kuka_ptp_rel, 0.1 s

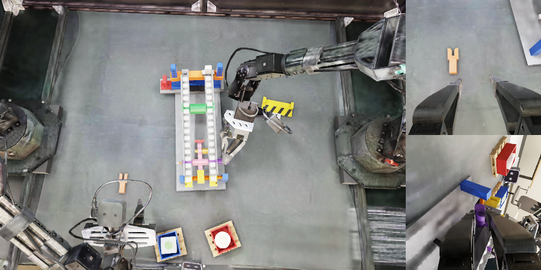R joints -20 21 25 60 70 126, -47 -71 67, -80 18 -58, -59 -4 80, 12. L joints -45 32 4 31 93 -148, -165 152 64, 74 0 -67, 2 -100 3, 34. Camera -209 -11 784, 29 0 -96, 3 -100 1

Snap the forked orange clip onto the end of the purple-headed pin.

R: GRIP(0.0)
L: PTP_REL {A1 -0.73, A2 0.62, A3 0.17, A4 -0.02, A5 0.53, A6 -0.75}
L: GRIP(34.6)
